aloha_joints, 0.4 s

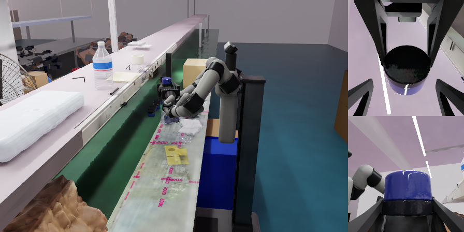R joints -24 63 -50 -109 101 -29 -97, 361 -106 360, -23 67 71, 95 32 0, 57. L joints -48 51 -81 -120 -131 46 7, 346 -69 368, 28 -87 41, 95 30 -1, 77. Camera 41 1729 834, 14 -93 -34, -99 -15 0
[-0.840, 0.887, -1.407, -2.087, -2.290, 0.803, 0.124, 0.86, -0.424, 1.093, -0.867, -1.904, 1.765, -0.511, -1.696, 0.63]

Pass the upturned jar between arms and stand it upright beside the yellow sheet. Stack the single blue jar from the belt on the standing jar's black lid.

[-0.913, 0.805, -1.428, -2.052, -2.263, 0.796, 0.059, 0.85, -0.424, 1.093, -0.867, -1.904, 1.765, -0.511, -1.695, 0.50]
